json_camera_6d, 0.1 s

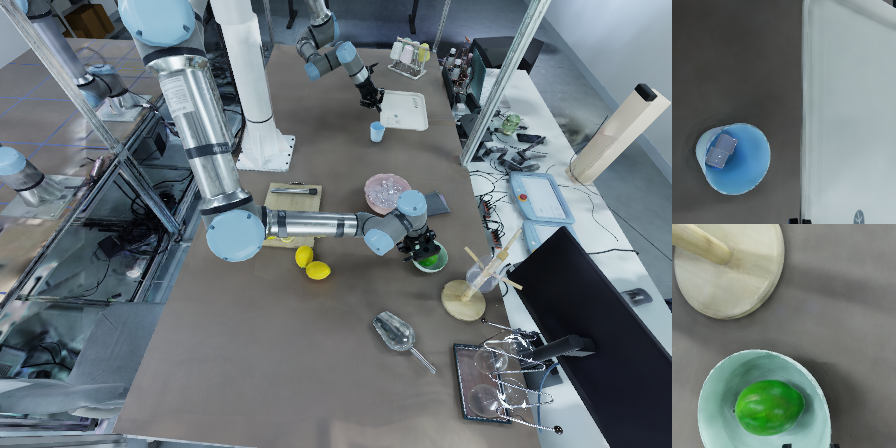R 289 94 1039, 28 49 82, -92 37 9, 25. L 206 -546 1386, 55 51 66, 83 -27 -48, 4. Camera 1008, 1 -58 -81
{"right": {"position": [0.289, 0.094, 1.039], "rotation": [0.264, 0.787, -0.558, -0.923, 0.374, 0.091], "gripper": 0.025}, "left": {"position": [0.206, -0.546, 1.386], "rotation": [0.070, -0.814, 0.577, 0.832, -0.271, -0.484], "gripper": 0.004}}

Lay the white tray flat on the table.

{"right": {"position": [0.289, 0.094, 1.039], "rotation": [0.264, 0.786, -0.559, -0.923, 0.374, 0.091], "gripper": 0.026}, "left": {"position": [0.197, -0.557, 1.384], "rotation": [0.042, -0.815, 0.577, 0.834, -0.290, -0.470], "gripper": 0.000}}
